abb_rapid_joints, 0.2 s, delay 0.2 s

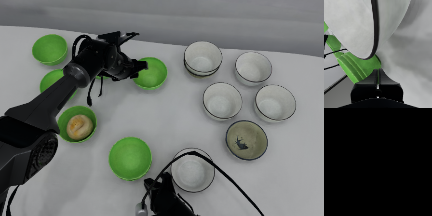R joints 51 132 -38 8 -55 -60, 257 34 46, 56 60 -58, -70 -3 -71, 0. L joints -15 153 -127 -4 47 -23, 573 135 57, 35 -15 -92, -15 96 -22, 27. Camera 163 -7 751, 40 4 -91, 11 -99 0
T_ROB_R: MoveAbsJ [51.3,132.4,-38.1,8.3,-55.0,-60.0], vmax, fine, tool0;
T_ROB_R: g_MoveTo 0.0;
T_ROB_L: MoveAbsJ [-14.7,153.5,-127.2,-3.7,47.1,-23.4], vmax, fine, tool0;
T_ROB_L: g_MoveTo 27.0;

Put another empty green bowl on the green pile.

T_ROB_L: MoveAbsJ [-14.7,153.3,-127.0,-4.1,45.8,-23.1], vmax, fine, tool0;
T_ROB_L: g_MoveTo 0.0;
